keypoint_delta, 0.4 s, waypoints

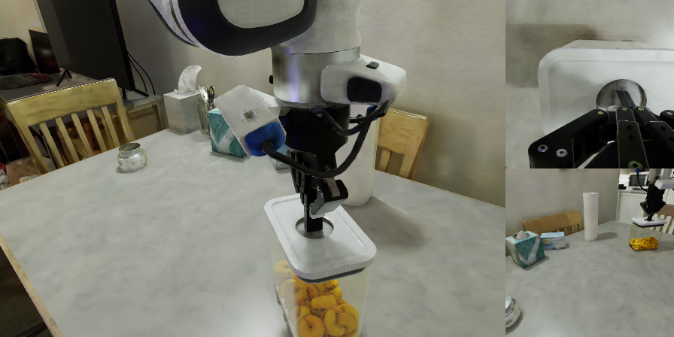R 58 273 359, 0 100 0, -24 0 97, 0. Camera 440, -3 47 88, 100 7 0

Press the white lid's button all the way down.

R501453499509501461489501539
